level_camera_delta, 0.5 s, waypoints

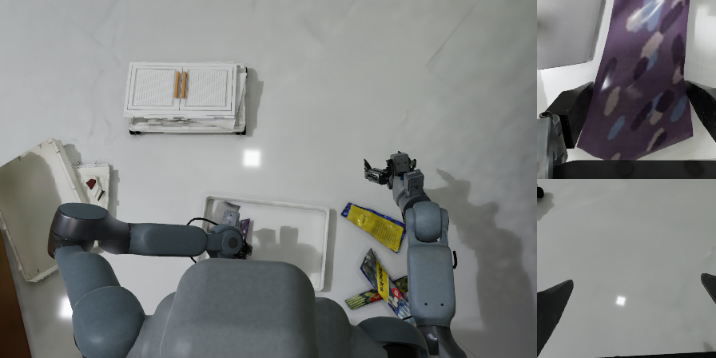R 324 1294 484, -18 59 79, 97 0 23, 101. L -111 1486 243, 1 99 10, 99 0 -14, 73. Camera 1518, 0 95 30, 100 0 0

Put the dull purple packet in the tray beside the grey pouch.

L499512499500500500489
